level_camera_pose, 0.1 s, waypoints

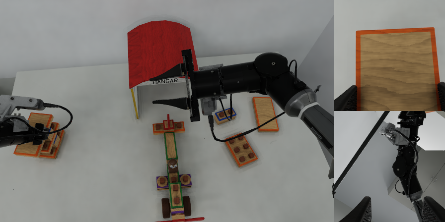R -17 447 313, -98 21 -2, 14 56 -81, 44. L -369 656 320, 5 87 49, 99 0 -11, 63. Camera 772, 0 86 51, 100 0 0
R496612328402521498514556419044 L408664330505587549599500489063

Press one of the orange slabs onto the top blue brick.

R496612328402522498514556419045 L410671326509590542599496487023
